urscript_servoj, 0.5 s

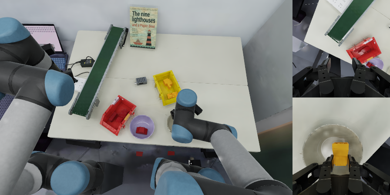R joints -190 -97 151 -138 -96 41, 266 -185 62, -12 -8 -99, -76 -63 14, 29. L joints -190 -116 117 -89 -94 -38, 311 313 340, -5 -5 -100, 46 -89 3, 48. Camera 31 -18 931, 41 1 -91, 5 -100 1
servoj([-3.3178, -1.7015, 2.6403, -2.4072, -1.6682, 0.7081]) # right
rq_move(169) # right
servoj([-3.3227, -2.0276, 2.0414, -1.5453, -1.6325, -0.6618]) # left
rq_move(111) # left

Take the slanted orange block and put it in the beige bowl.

servoj([-3.3208, -1.6567, 2.6559, -2.4676, -1.6682, 0.7051]) # right
rq_move(255) # right
rq_move(112) # left
